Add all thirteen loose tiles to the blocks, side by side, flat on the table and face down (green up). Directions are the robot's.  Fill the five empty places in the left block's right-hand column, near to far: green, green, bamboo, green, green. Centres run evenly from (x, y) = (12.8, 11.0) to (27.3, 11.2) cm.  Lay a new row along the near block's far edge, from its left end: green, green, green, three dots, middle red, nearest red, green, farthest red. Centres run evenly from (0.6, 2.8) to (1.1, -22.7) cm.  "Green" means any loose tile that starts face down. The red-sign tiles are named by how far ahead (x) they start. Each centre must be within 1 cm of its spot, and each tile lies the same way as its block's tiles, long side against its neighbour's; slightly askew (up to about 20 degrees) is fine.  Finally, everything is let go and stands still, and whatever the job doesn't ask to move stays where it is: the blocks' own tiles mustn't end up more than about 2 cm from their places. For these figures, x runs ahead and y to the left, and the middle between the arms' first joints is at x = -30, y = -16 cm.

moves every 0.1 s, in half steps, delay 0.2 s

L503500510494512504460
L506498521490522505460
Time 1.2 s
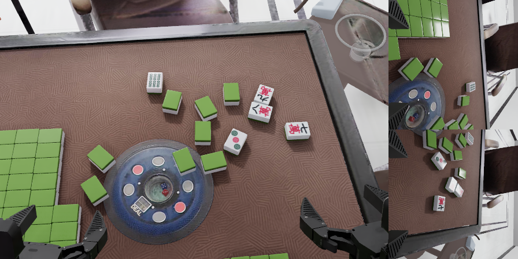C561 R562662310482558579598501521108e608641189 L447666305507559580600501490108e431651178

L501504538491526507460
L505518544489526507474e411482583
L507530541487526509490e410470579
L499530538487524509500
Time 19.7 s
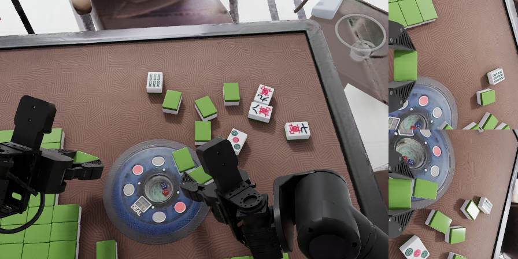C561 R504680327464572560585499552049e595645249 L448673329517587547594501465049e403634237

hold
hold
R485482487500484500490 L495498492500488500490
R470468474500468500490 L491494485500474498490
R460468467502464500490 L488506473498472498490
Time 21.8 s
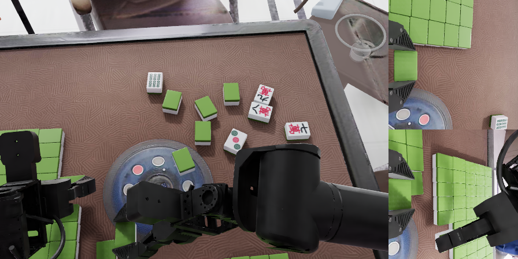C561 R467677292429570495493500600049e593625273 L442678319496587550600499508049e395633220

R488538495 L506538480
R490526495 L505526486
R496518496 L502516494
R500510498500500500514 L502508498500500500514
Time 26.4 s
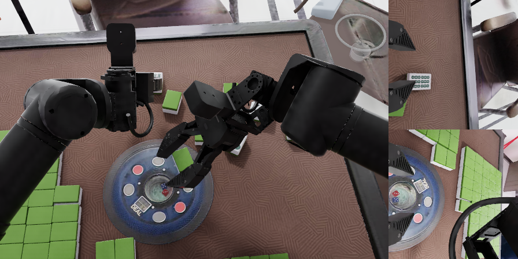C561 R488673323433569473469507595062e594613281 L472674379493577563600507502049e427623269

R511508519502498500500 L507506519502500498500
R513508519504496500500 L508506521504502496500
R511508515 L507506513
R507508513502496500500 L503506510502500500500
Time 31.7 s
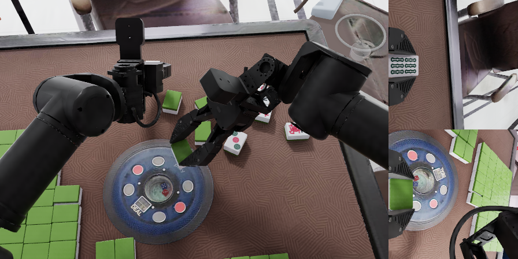C561 R494676334435571474462500593049e590612282 L479675390503571571600500496035e431622271

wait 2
R498490496500502502490 L503492492500516500490
R497482492500506502490 L505482484500534500490
R492480479500508500490 L500478474500538502490
R486482467500506500490 L507482462500538502490
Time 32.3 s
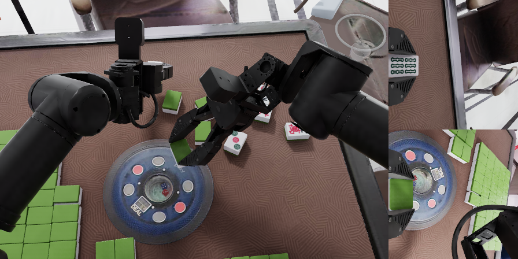C561 R493674333434571474464500593049e591612282 L480674389509571570599499488035e429621271

R485486461500504500490 L511488455502540502490
R487492461500506500490 L510494453502538502490
R485494459500506500490 L510498451500538502490
R485496457500506500490 L512498449500540502490
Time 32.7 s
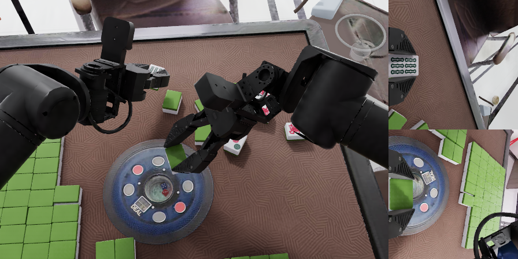C561 R491671328433571478469500595049e596611280 L481670381528570565592500460035e418616268

R485498457500506500490 L510500451500538502490
R485500457500506500490 L510500453500538500490
R485500459500506500490 L512502451500540500490
R485500459498506500490 L508504452500538502490e483496489
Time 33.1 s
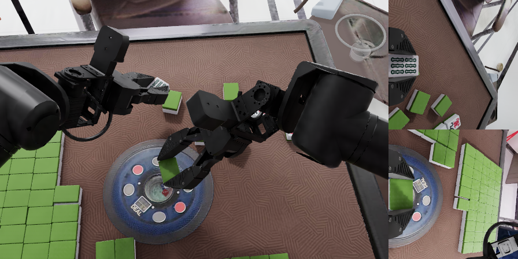C561 R487670320432571482474499596049e600612278 L484669371546570554577500436035e411612265

R485502459498506502490 L510504451500538502490e489498491
R485502459500506502490 L512502451500538498490
R485504457500506500490 L510506451500538500490
R483504457500506500490 L506510452500538502490
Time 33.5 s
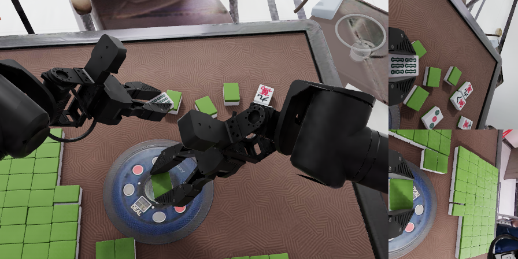C561 R484670312431570485479500598049e602614276 L487669361559570539555500416035e407610263

R483506457500506500490 L506510454500538502490
R485508457498506500490 L504512454498538502490
R485508459498506500490e497528484 L508514452498538500490
R483508459500506500490e495530484 L512514453500538500490
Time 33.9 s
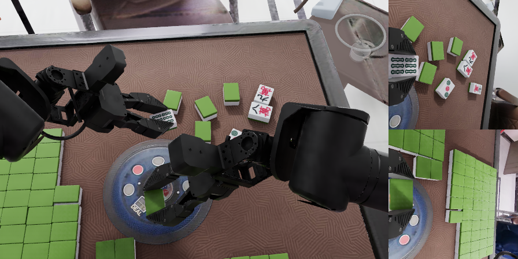C561 R481671304430571489484499599049e603616274 L489670350568571520529500404035e407609264

R481512456500504502490 L509518455500538500490
R483514457498504502490 L509520455500538500490
R488522467498506500490 L505526464500538502490
R488524473500506500490 L504532474498538502490
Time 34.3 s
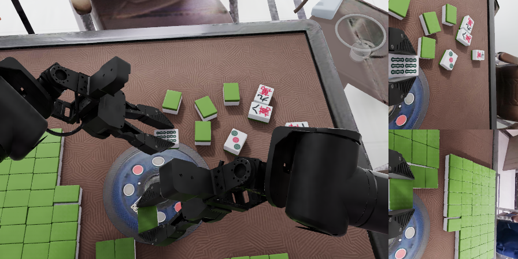C561 R478673297430571492488499599049e602621272 L491672340571570500500501400035e410610266

R493536483 L501542490498520500490
R499546488 L496552500
R496548494 L492550497
R490540495 L500538496
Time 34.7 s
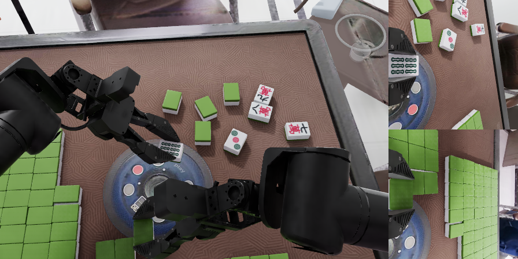C561 R476678293429570495492499600049e601625270 L492678336570570486480501402035e419613270

R490526495 L500528496
R496520496 L500522496
R500512498500500500514 L500512498500500502514
R500508498500500500509 L500508498500500502508
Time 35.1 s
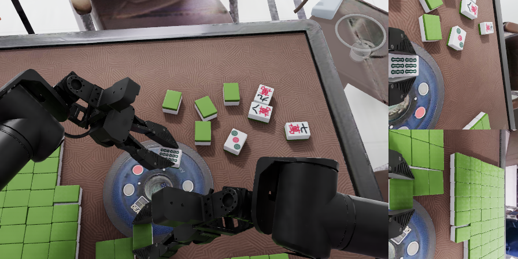C561 R475684293429570495492499600049e600627269 L491684336570570486480500402035e422616270

R500498500482500499508 L500496496500502500511e498506496
R502494500466500497500 L498488498500502500506e494504496
R499486510462502497500 L500466498
R500486506462502495500 L498452498
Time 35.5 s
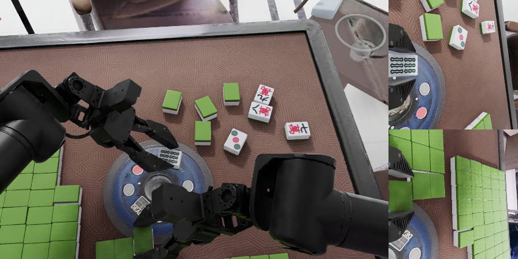C561 R475685291430570487491509599056e598627269 L491684336569571486480501402044e422616270

R498492494480502498500 L500464498
R499498482 L502488498
R504504470 L500502496
R504504472 L498504498
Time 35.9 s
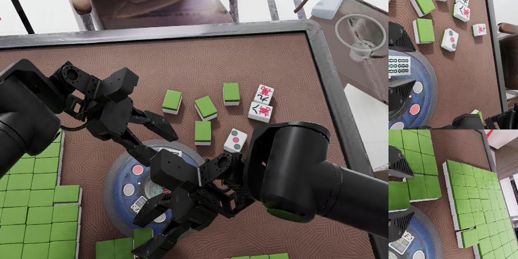C561 R474682291431567474492528596057e594626272 L491677336570570486480501402046e418614270

R503498484 L498504498
R503494492 L498504498
R502486502504500498500 L500502496
R502482504506500498500 L500502496
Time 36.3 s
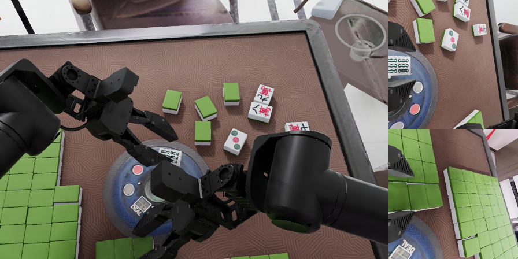C561 R475682287431567474492529595057e596627271 L491677336570570486480501402046e418614270

R500480504508500501500e502504496 L500502496
R502486504508500501500e502506494 L498504498
R500490500 L498504498
R500490500504500500500 L498504498
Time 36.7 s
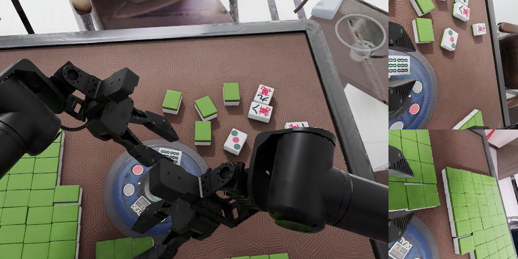C561 R475679288431568477492525597057e596627271 L492677336570570486480501402046e418614270

R502490502506500500500 L498502498
R502490502
R502496504 L498502498
L498502498
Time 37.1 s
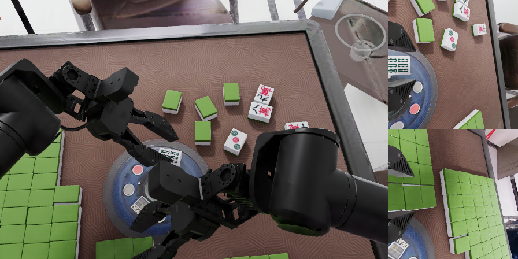C561 R475676288430569479492522597057e596627271 L491677336570570486480501402046e418614270

L498504498
hold
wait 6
R503488510504504500492 L502490506498484504500
R506476523506506502492 L501480514496470506500
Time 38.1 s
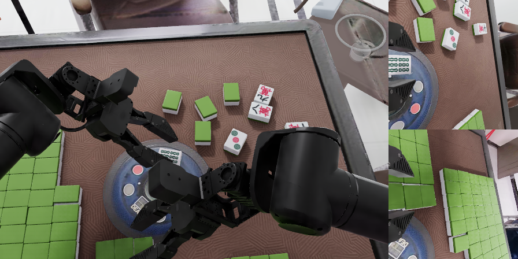C561 R475676288430569479492521597057e597626271 L491677336570570486480500402046e418614269

R511474543506506504494 L502474528498468506500
R516482559506506504500 L505474540500468504500
R519490572506508502500 L502478548500468504500
R519494572504508502500 L498484550498466506500
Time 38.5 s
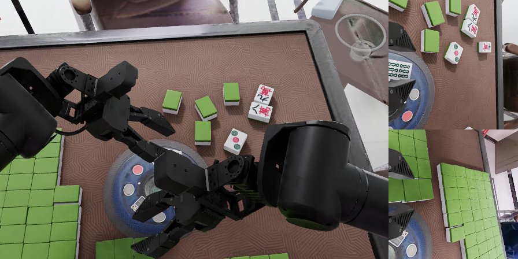C561 R476672294429568484495518598050e598625271 L491675341568573498501497400046e413611267

R517496571504508502500 L502488550498466506500
R519500572506508502500 L506490551498468504500
R519502572506508502500 L506492551498466504500
R519506572506508502500 L502494552498466506500
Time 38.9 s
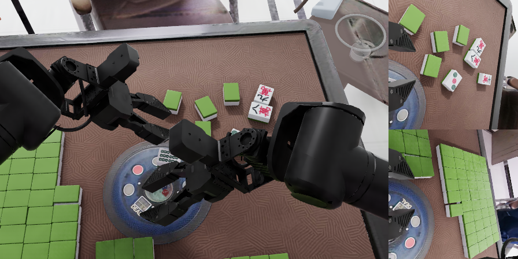C561 R480671308427567490499514599050e600623272 L490673351564576513526495404046e413610268

R517508567504508502500 L504496550498468504500
R517510563504508502500 L504498552498466504500e535514515
R514510555504506502500 L500504548496464506500
R511510545504506502500 L505504542496466504500
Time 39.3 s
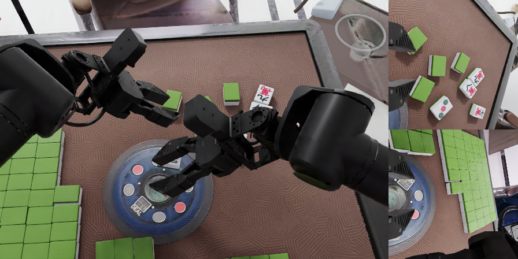C561 R483672322425566497505510599050e600622273 L490674361555579527549495413046e418610271

R506508525e496512494 L504500526498480502500
R505508518504504502500e497514492 L500502520498480502500
R502510520504506504500 L498506524498470504500
R503510514 L505502514498480502500
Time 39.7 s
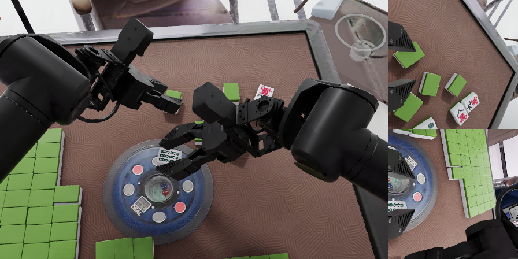C561 R485673330424565502508507599050e599622273 L490675369546581535566495425046e424612273

R505510510502504502500 L505500510498480502500
R503508514504506502500 L497504516498470504500
R505510510 L508502507498482500500
R503508508502504502500 L504502506498480500500
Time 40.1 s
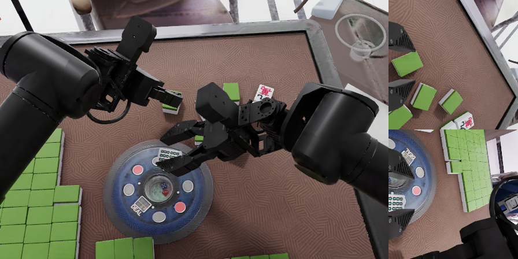C561 R486674333423563506511505599050e599624271 L490676373536583542579497439046e429615274

R503508510504506502500 L497506512498470504500
R504510506 L508502505496482502500
R502508504502504502500 L504504502496480502500
R502508506504506504500 L495504510498470504500
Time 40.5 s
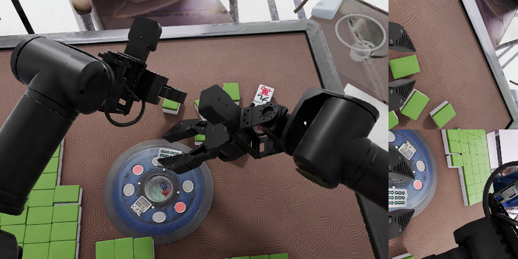C561 R486676335422562510515503599050e600625270 L490677374527584546588498453046e435618274

R504514504504506502500 L508510503496466502500
R502514502504506502500 L504512500494466502500
R500508500 L506508496496482500500e514502501
R500504496 Le492494503
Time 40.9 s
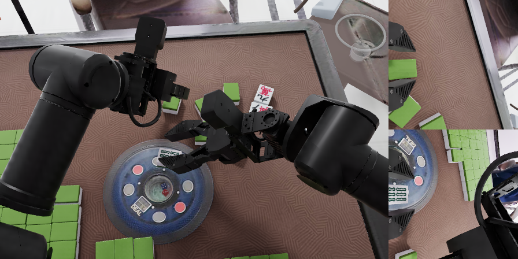C561 R487677337422560516519500598050e601627268 L489679376512586549597501476046e443622274

L486500505
L496496502
L498496502
L498496502
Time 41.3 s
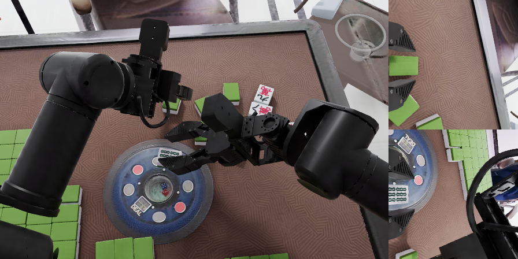C561 R487678337422560516520500598050e601628268 L490680375511587548597500478046e444622274

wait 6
R500520502 L500518500
R498538502500496500500 L502536500
R498540496 L500542496
R498530498 L498532496
R498516498500500500488 L498518498500500500491e488494501
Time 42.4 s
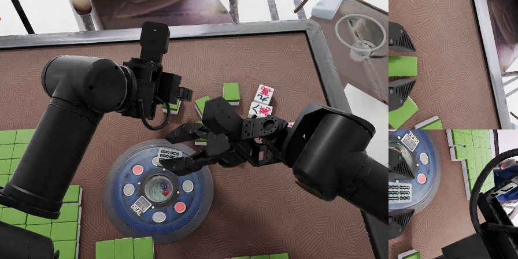C561 R487682337421560515519499598050e600629267 L490683376511586549597500478046e444623274

R498512496500500500488 L500512498498500500491e488490503
R498506496500500500460 L492508501500500504460
R498502498500500500460 L500502502500500500460
R498488498498500500466 L502488500500502500466
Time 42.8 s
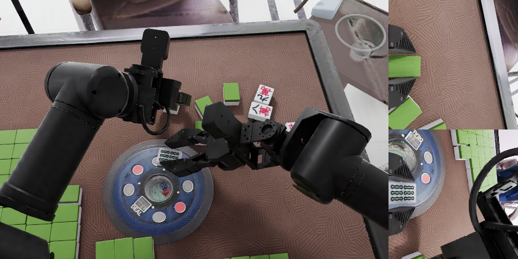C561 R487685337421560515519499598038e599630267 L490686375511587548597500478037e442622274

R498474498498500500466 L500474500500500500465
R498448502500500500466 L500450502502500500465
R498430504 L502434502
R498450504 L502454504e489478509
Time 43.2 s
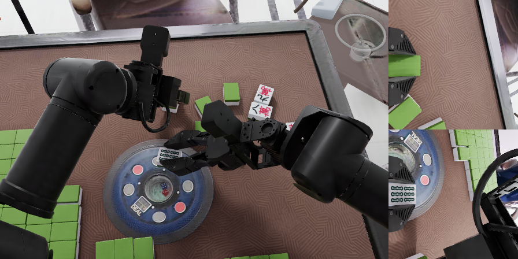C561 R487682336422561515519500598035e600629267 L490683375511587548597500477035e442621274

R498478504 L502482504e492486505
L494504502
hold
hold
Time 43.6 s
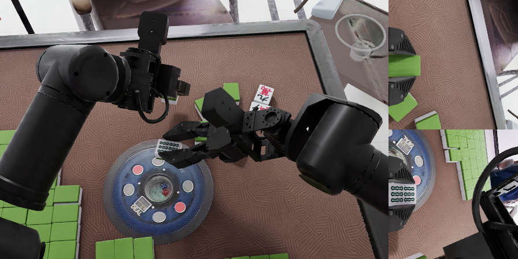C561 R487675337422560515519500598035e601626268 L490675375512587549597500477035e441619275

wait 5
L493490491500512500490
L483478483500526500490
L460474473500530502490
L451478462500532502490
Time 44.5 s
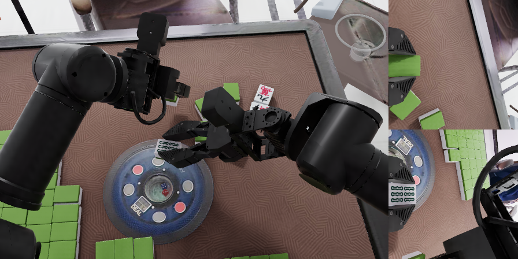C561 R487674337422560515519500598035e601626269 L490675374515587547596499471035e438618275

L445488458502532502490
L445490456502530502490
L449494454502530502490e418462470
L449494456502532502490e422458468
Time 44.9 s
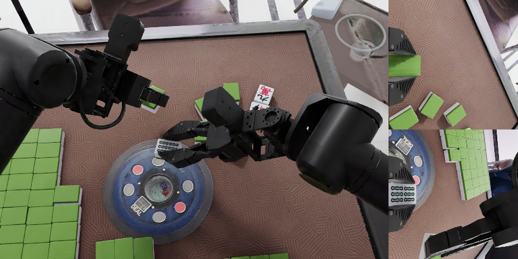C561 R487674337422560515519500598035e601626269 L480671366526587543586499450035e422613272

L445500454500532504490
L450500452500530502490
L450500452502530502490
L446502452502532502490
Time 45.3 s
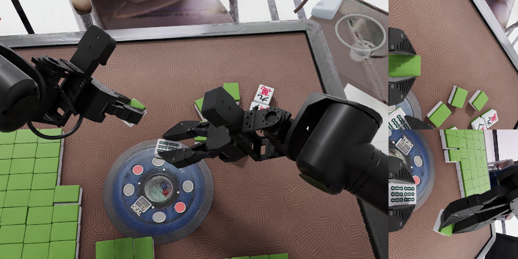C561 R487674337422560515519500598035e601626269 L470670357535587536573499431035e407606265

L450504452500532502490
L448506452500530502490
L450508452500530500490
L448510452498530500490
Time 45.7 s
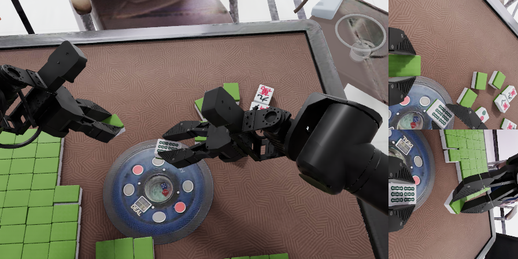C561 R487674337422560515519500598035e601626269 L458670346543586526552500415035e396601256

L447512454498530500490
L445512458500528500490
L449516460500528502490
L455520460500528502490
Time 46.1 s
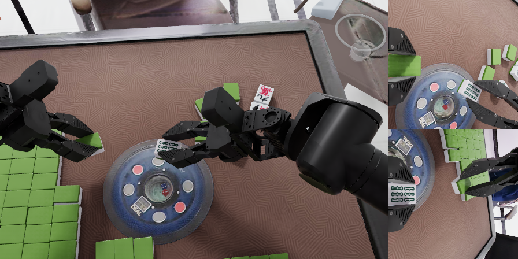C561 R487674337422560515519500598035e601626269 L449672337548586517534500406035e391599249

L466524469500528500490
L471528480498528500490
L489538491498516500490e515528511
L498546500e514530507
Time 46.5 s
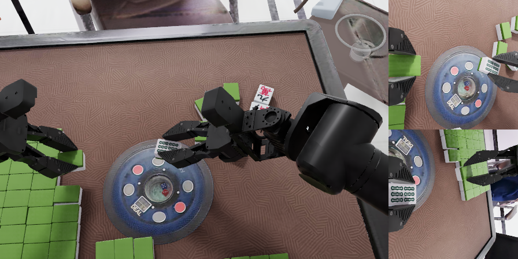C561 R487674337422560515519500598035e601626269 L441675330549587506512500401035e389600247

L498540498
L490532501
L492522501
L498518500
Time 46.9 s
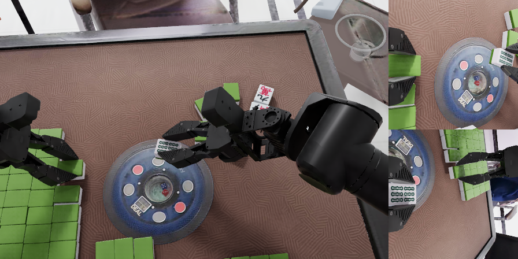C561 R487674337422560515519500598035e601626269 L439683329550587503507500400035e392604248

L502510500500500500514
L502506500500500500508
L502496502484500499507
L502488502466500497500
